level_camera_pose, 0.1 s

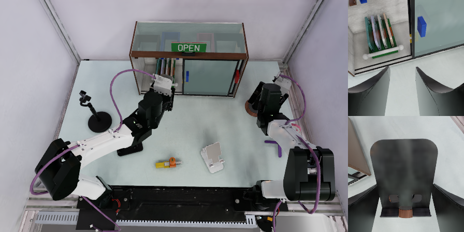R 366 809 559, 36 43 83, 87 16 -46, 68. L -39 715 535, 29 15 94, 95 6 -31, 34. Camera 955, -2 86 51, 100 2 0
R591702390536543583587516454068 L490679384529515594595506469034

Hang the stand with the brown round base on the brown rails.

R579694386528529591578549460027 L490678384530513594595506469034
